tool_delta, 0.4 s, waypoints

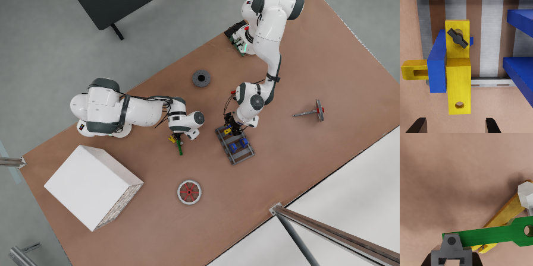R -176 1412 268, -46 89 -3, -2 -4 -100, 30. L 155 1296 262, -25 95 -17, 44 -4 -90, 52. Camera 1466, -1 98 18, 100 1 0

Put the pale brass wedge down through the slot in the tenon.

R499491469500511420470 L500500500500500500501
